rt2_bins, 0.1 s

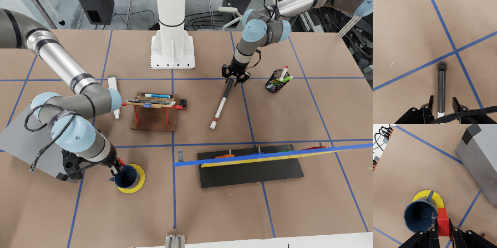R 697 -223 126, 1 1 -100, -87 -49 -2, 23. L 290 303 77, 0 0 -100, 45 89 0, 45. Camera 849 3 804, -41 7 -91, 6 100 5

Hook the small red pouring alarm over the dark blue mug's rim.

0 128 128 128 128 128 128 254 128 128 128 128 128 128 124
